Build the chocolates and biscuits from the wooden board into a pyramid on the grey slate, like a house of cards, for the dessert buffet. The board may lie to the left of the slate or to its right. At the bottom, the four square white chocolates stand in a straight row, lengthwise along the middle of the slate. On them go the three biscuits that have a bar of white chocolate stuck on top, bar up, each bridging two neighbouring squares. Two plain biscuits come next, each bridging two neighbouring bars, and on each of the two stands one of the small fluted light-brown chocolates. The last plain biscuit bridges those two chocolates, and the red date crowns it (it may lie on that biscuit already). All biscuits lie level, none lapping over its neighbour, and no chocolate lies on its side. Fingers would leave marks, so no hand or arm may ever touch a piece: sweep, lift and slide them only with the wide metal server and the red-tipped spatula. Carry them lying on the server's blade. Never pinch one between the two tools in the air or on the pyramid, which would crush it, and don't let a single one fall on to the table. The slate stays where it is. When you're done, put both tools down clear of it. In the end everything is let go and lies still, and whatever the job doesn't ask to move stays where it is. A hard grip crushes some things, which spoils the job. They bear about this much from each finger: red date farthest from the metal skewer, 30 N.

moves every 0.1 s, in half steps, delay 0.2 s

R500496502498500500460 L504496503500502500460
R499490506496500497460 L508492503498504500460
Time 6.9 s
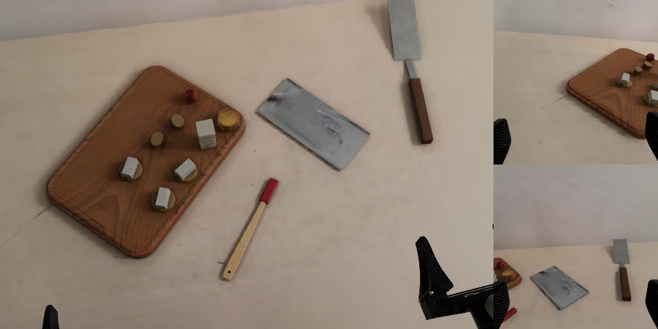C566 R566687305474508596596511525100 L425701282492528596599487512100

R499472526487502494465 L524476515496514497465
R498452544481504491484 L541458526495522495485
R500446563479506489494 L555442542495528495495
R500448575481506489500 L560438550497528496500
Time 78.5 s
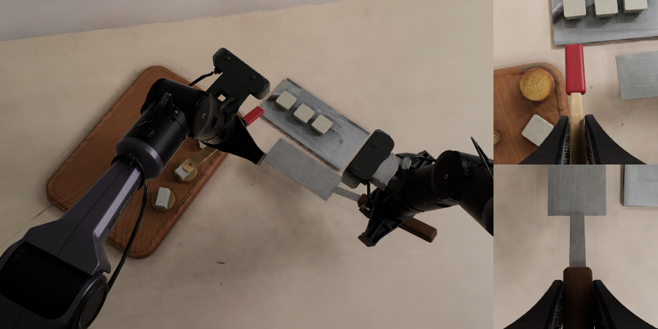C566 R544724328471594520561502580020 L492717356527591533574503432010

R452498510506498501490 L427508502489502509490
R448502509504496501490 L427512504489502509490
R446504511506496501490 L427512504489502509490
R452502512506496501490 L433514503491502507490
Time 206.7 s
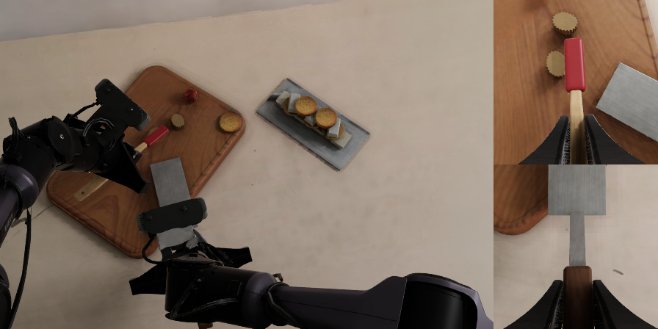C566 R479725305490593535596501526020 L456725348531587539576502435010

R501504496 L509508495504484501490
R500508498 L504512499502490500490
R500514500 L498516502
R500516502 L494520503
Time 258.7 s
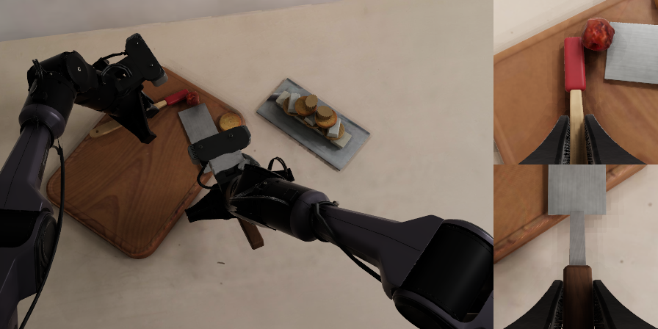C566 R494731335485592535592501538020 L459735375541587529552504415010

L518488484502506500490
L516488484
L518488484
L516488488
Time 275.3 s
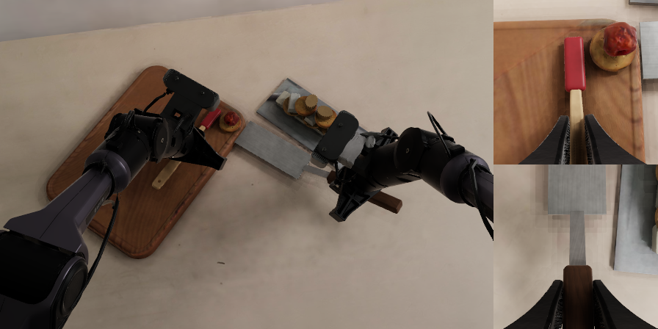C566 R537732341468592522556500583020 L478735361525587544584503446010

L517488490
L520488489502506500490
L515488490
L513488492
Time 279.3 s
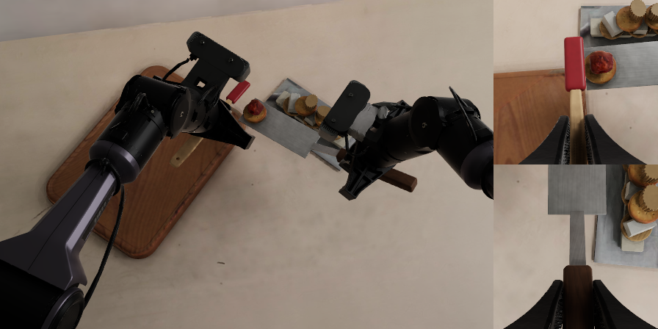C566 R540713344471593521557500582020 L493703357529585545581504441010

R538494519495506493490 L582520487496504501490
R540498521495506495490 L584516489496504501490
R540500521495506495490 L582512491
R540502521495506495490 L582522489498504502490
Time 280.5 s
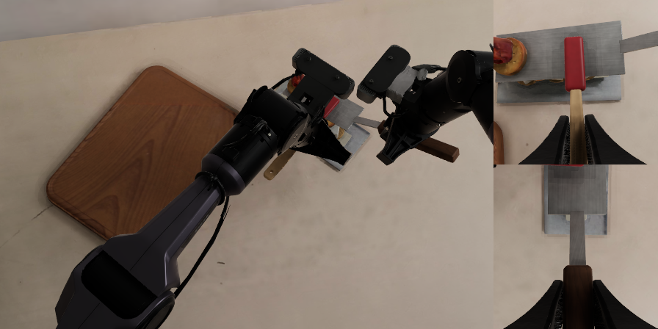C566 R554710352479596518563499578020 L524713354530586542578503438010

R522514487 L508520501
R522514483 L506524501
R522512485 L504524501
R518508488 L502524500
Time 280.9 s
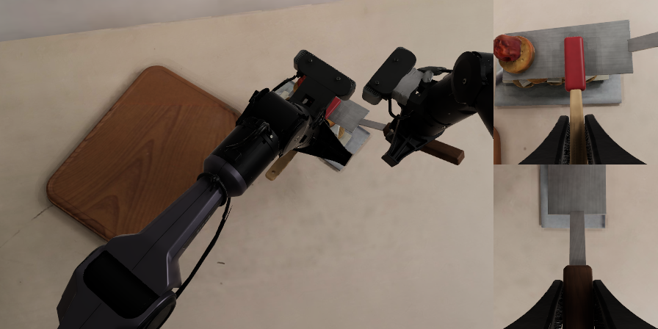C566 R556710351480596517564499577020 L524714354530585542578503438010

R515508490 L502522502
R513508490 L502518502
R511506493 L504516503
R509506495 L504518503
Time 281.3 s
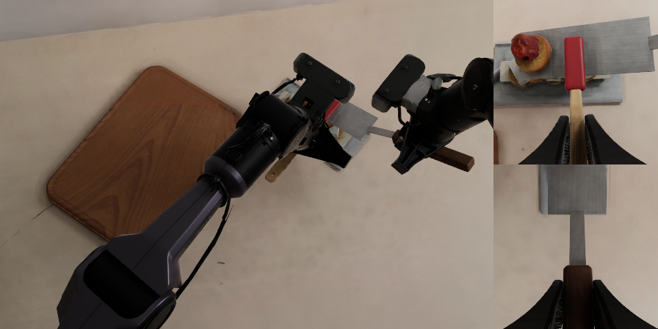C566 R560711348481597517563499578020 L524715354530586542578503438010

R506506497 L502516502
R504506497 L502516500
R502506498 L502516500
R500506500 L502516500
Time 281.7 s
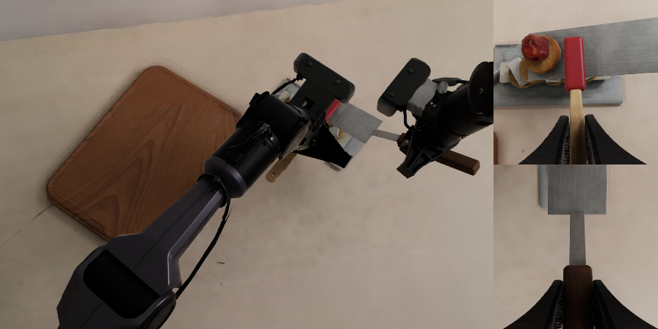C566 R561711347481597517563499578020 L524716355530586542578503438010

R500504502 L504512503
R500504502 L502510502
R500504502 L502508500
R500504502 L502506500
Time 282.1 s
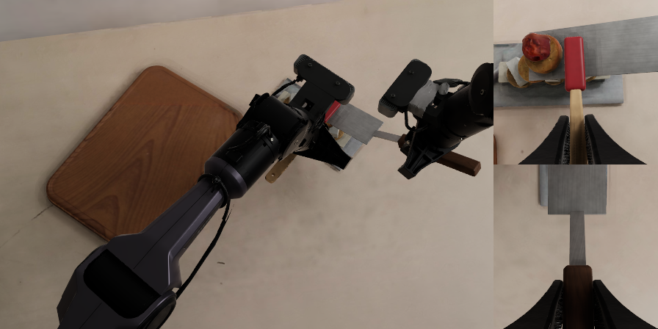C566 R561711347480597517563499578020 L524717355530586542578503437010

hold
hold
hold
hold
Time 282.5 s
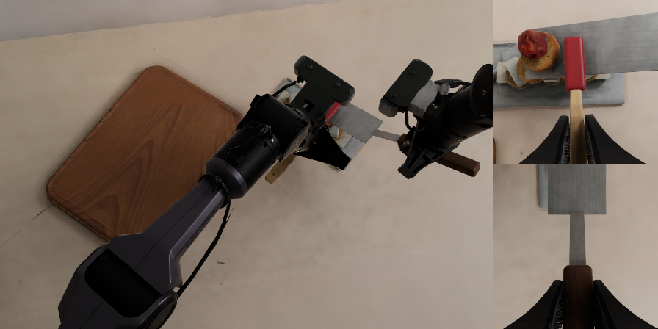C566 R561712347479596517563499577020 L524717355530586542577504437010

hold
L500502500
L500504500
L500508500
L500512500
L500512500
L500510500
L500506500
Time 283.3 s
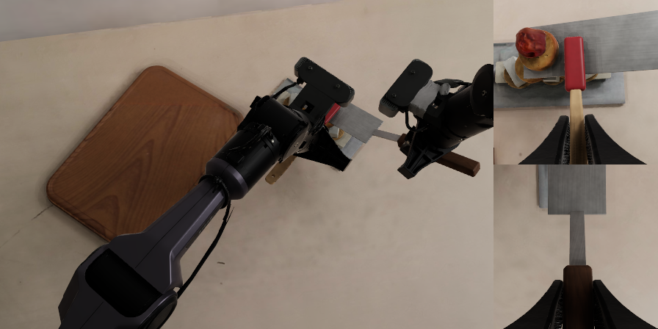C566 R561712347479596518563499577020 L525719355530586542577504437010

hold
R500500498
L498502500
R503502496 L498504502
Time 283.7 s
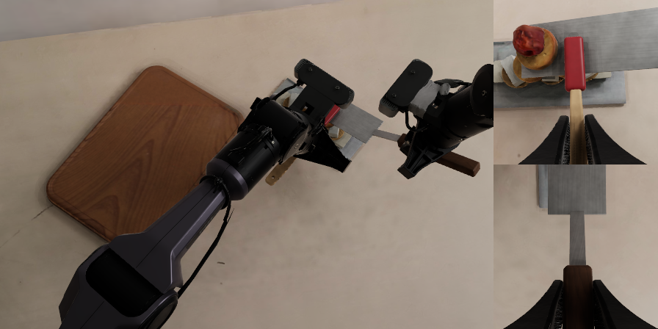C566 R561712347479596517563500577020 L525720355530586542577504437010

R503502494 L496506501
R505502493 L496506503
R505500491500502500490 L496508501
R505500491 L498506502
R505498491498502500490 L500506500
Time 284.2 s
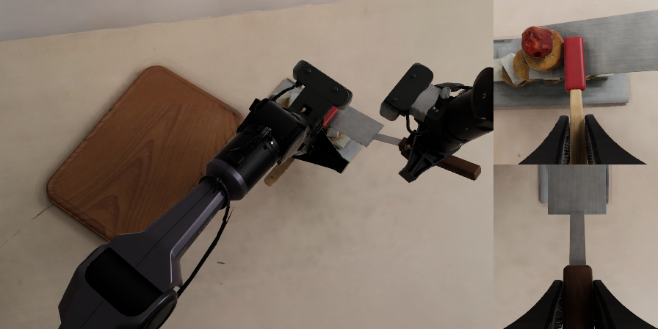C566 R562713346480597516564500577020 L524721355530586542577504437010

R505498493 L500504500
R505498493 L500504500
R505498491
R505496491500502500490
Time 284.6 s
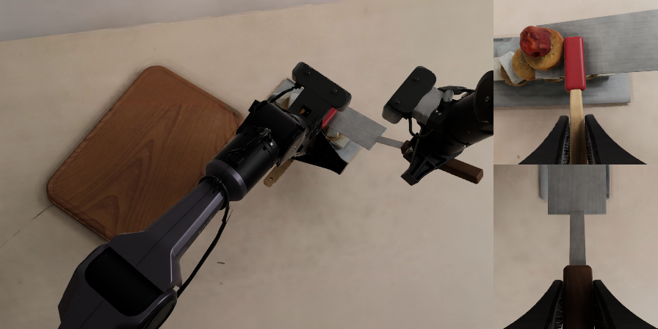C566 R563713345480597516564501577020 L524722355530586542577504437010

R506496489
R506496489500502500490
R508496489 L500500500
R508496489500504500490
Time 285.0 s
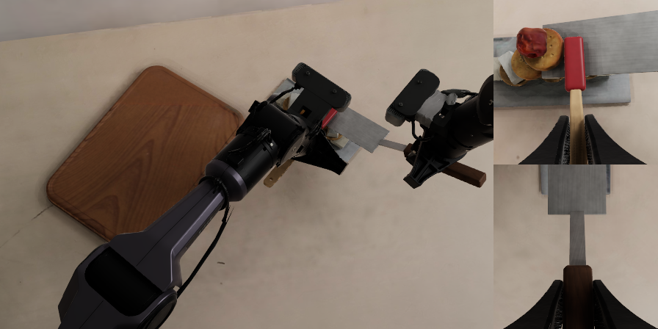C566 R564713344480597516565501576020 L524722355530586542577504437010

R508496487 L500500502
R508496487 L500502502
R508496487500504500490
R508496489 L500502500
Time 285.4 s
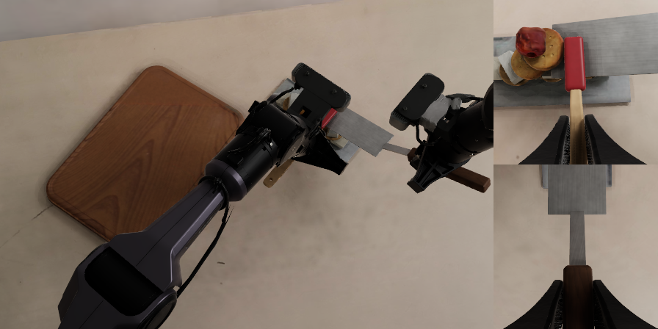C566 R565713341480597516566501575020 L524722355530586542577504437010

R508496487500504500490
R510496487
R510496487498504500490
R508498489
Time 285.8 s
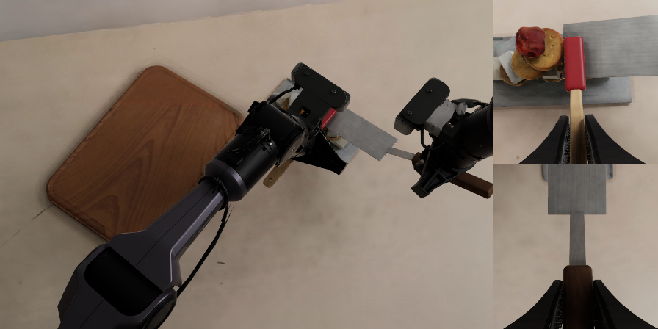C566 R566713339481597516567501574020 L524723355530586542578504437010

R506498489
R506498489498502500490
R503498490
R501498492
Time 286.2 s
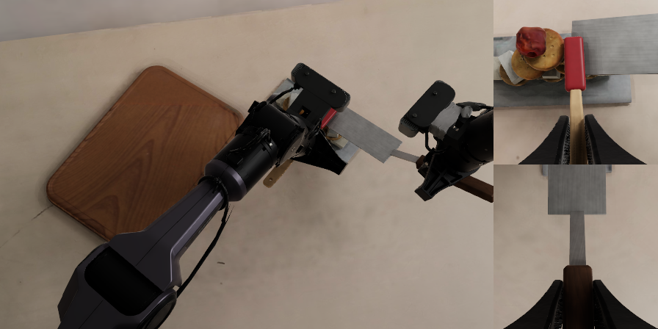C566 R567713338481597516568501573020 L524723355530586542577504437010

R501498494 L504498497
R501498494 L509496493
R501496494 L509488493500502500490
R501496492 L507482493
R501498492500502500490 L509478491
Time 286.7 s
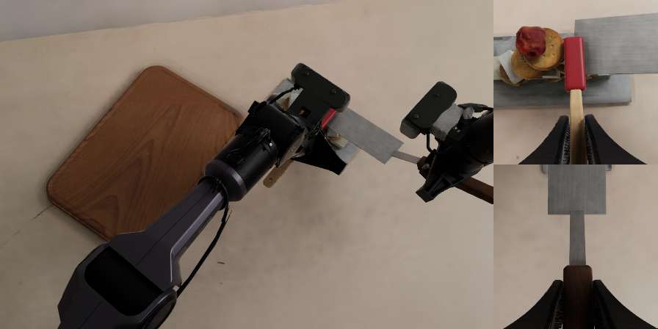C566 R568712338481597516569501573020 L524723355530586542577504437010

R501500494 L509480491
R503500494 L509478491
R503498496 L509476493
R503498496 L507474493
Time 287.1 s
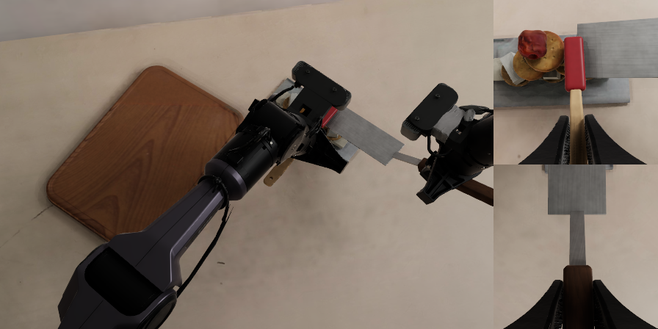C566 R568712337481597516569501573020 L524721355530586542577504437010

R503498496 L507478493
L507486491
L507490493
L507490493
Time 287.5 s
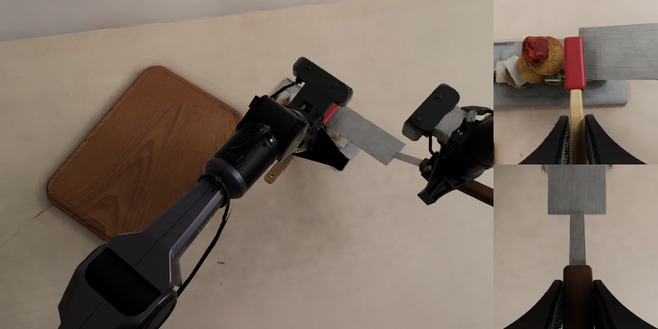C566 R568712337481597517569501572020 L524719355530586542578504437010

L507490493
L507490493
L507492493
L504494497
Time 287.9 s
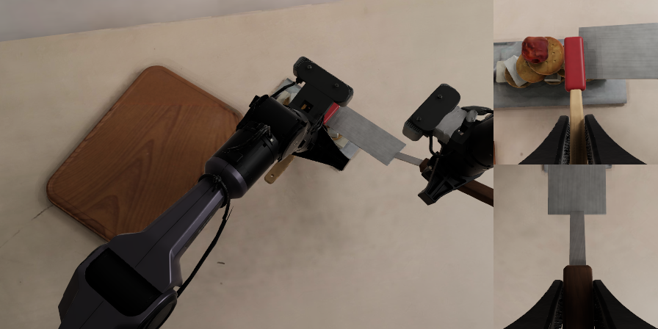C566 R568712337481597517569501572020 L524718355530586542577504437010

L502496498
hold
hold
hold
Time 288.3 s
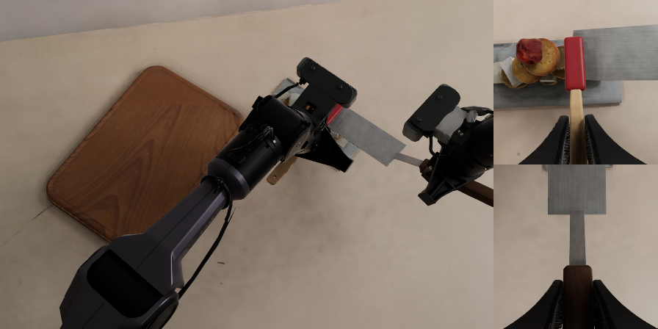C566 R568712336481597517569501572020 L525718354530586541577504436010

R500496500502500500490 L498492500
R500490500 L498484500
R502484500510506497490 L493472495
R504480503517510496490 L487460490502502498490
R506486513527520494490 L476460481504502497490
R511492526534528490490 L466466471
R513510540535534493490 L458486468505500495490
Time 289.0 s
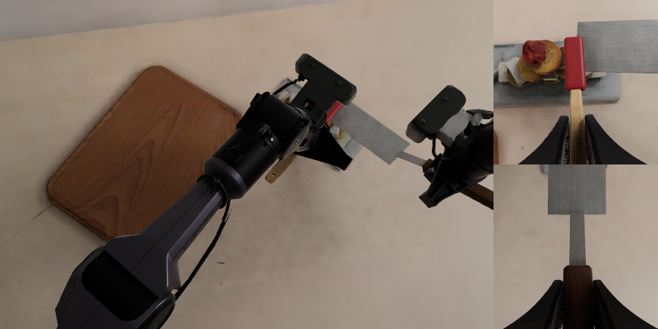C566 R569709335482596522573498569020 L524713353531586542577504436010

R515522550535538497490 L454500466507500493490
R514536560532538500490 L454526466507500493490
R513546566530538504490 L452544469509498493490
R513556568525534507490 L453558472509498493490
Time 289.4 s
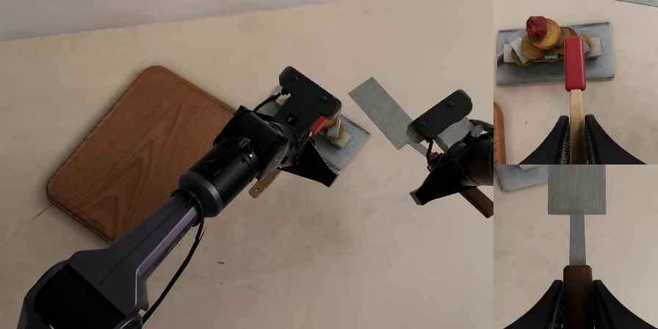C566 R571713341493591542586484549020 L517712344533584543576504435010

R511560568521530511490 L455564474509498493490
R504546557517522510490 L466550483507498493490
R504546557517520512490 L468552486507498493490
R506552561518520517490 L464556483507498493490
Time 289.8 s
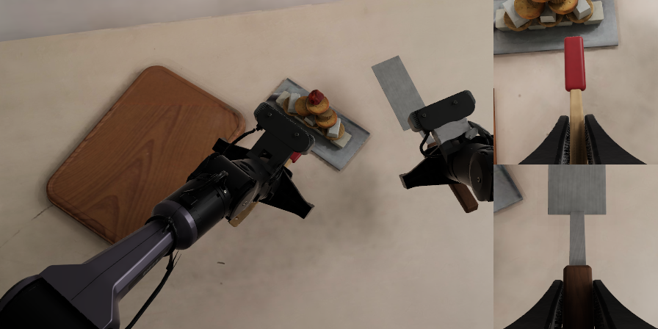C566 R574723349498586551594484530020 L510722338535582545576503435010

R506550557516518516490 L466554483507498495490
R507546555516516516490 L468552486507498495490
R505538551514516516490 L473542488507498495490
R503530551514514516490 L475538491506500497490
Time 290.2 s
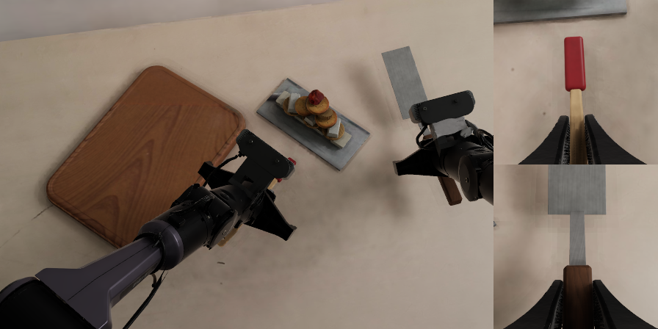C566 R575732356498583556598490518020 L505731334537580547576503435010

R502522547514510514490 L477532493
R500512542515506512490 L480526495
R497508534511502508490 L482528498502498498490
R496504530509500505490 L484528498
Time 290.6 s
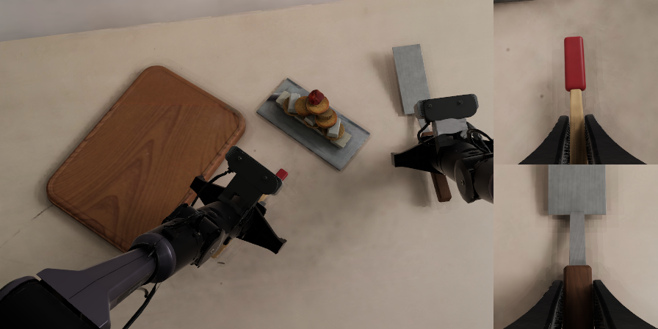C566 R576738361497580559600497509020 L503736332538578549576503435010

R497504526508500503490 L486530498
R497502524508500503490 L486530498
R497502524508500503490 L486532498
R497504522507500505490 L486532498
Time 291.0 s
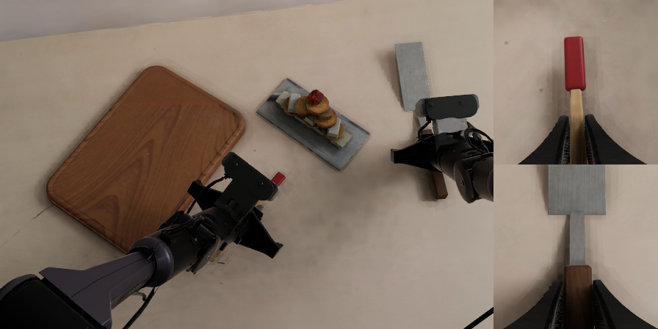C566 R576740363496580561600499508020 L502738331539578550576503435010

R497504520506500503490 L486526500
R498502516 L488520500
R498502512 L488516500
R497502510 L488514500
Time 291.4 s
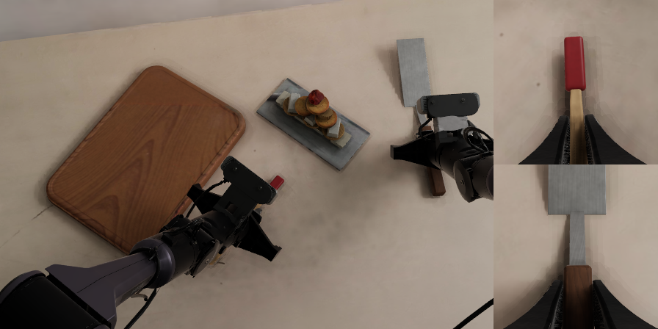C566 R576740364495578562600501507020 L502740331539578550576503435010

R497502510 L488514500
R497502510 L488514500
R497502508 L490512499
R497500506 L494508499
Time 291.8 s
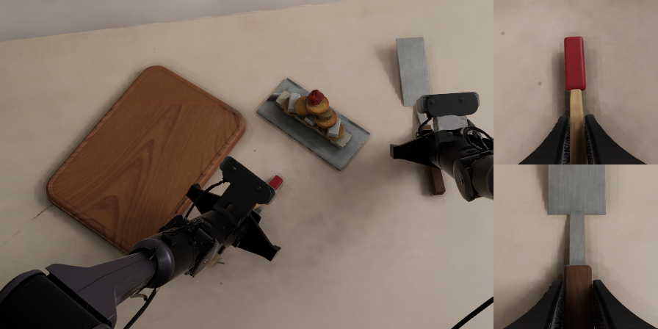C566 R576740365495578562600501507020 L501741331539578550577503436010

hold
hold
R500500500500500500531 L498502498500500500540
R500500500500500500531 L498502498500500500540
